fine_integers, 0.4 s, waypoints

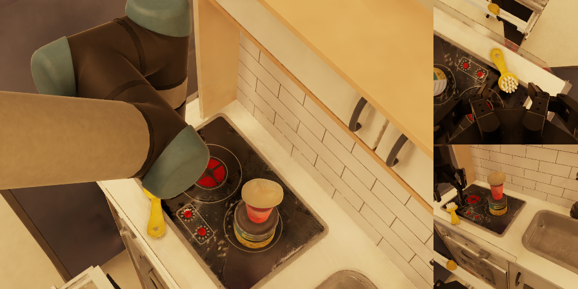R 329 109 50, -22 -14 -97, -53 85 -1, 66. Camera 156 -264 814, 31 40 -86, 79 -61 0
32923,10884,4975,7955,-27776,1170,6599

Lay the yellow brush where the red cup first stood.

32246,10546,2339,7955,-27755,1156,6607
